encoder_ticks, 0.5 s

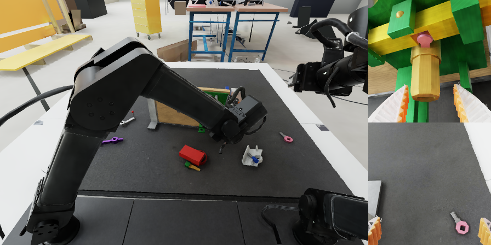R joints -6 55 53 -36 0 0, 303 -338 269, 78 -14 -61, -18 -98 0, 72. L joints -63 126 85 -14 -56 -23, 343 -102 113, 88 7 -46, -13 -91 -40, 32. Camera -123 -2 487, 76 2 -65, 2 -100 0
1981,2677,2651,1636,2044,2043,72,1332,3481,3010,1891,1406,1784,32

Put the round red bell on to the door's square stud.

1874,2672,2644,1641,2041,2043,73,1278,3301,2753,2126,1494,1798,33
